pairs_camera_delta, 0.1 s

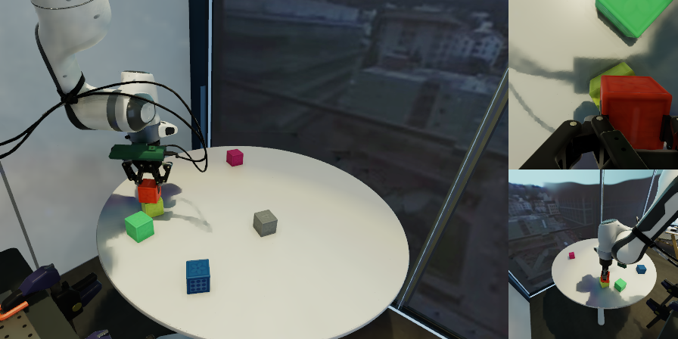R -316 60 881, -9 89 45, -99 -6 -8, 45. Camera 578, 8 -88 -47

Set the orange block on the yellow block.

position x=+2 y=+1 z=+4 rotation rx=+1.3 ry=+0.3 rz=-0.4 grip=-40
